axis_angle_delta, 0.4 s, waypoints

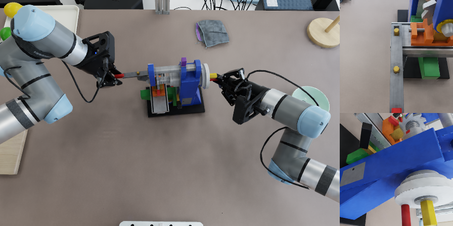R 563 -183 138, 65 64 -41, 50 5 87, 13. L 574 149 120, 5 -43 -90, -99 -10 -1, 32. Camera 211 -16 774, 34 -2 -94, 0 -100 1

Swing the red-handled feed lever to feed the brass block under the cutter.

right position: -0.6 -0.1 0.0; rotation: 0.33 -0.79 -0.52 0.1; gripper: 0.0
left position: 0.0 0.0 0.0; rotation: 0.08 0.16 0.98 0.1; gripper: 3.2
